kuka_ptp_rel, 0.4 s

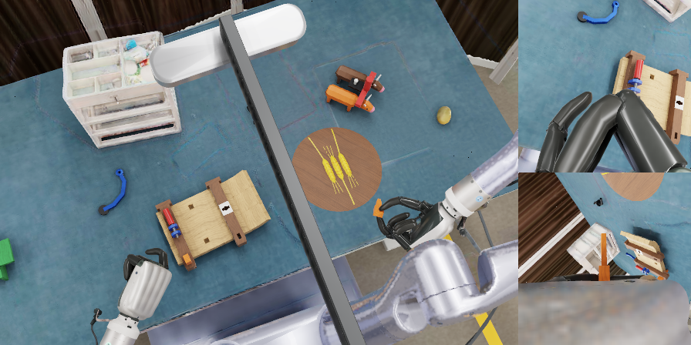R joints -6 -55 67 -89 142 89 -53, 184 -265 226, 78 49 -39, -60 41 -69, 11, tips -11 99 106, -30 107 138, -31 74 86, -43 74 67, -58 71 57. L joints -24 -91 25 -87 105 99 86, 277 200 150, 61 -6 -79, 32 -89 32, 26, tips 20 96 116, 44 114 141, 34 77 77, 47 83 63, 62 81 51. Camera -24 59 1262, 33 -12 -94, -35 -94 0

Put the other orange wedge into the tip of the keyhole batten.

R: PTP_REL {A1 -4.33, A2 -3.97, A3 0.03, A4 -8.70, A5 7.28, A6 -5.78, A7 10.29}
R: GRIP(0.0)
L: GRIP(30.7)
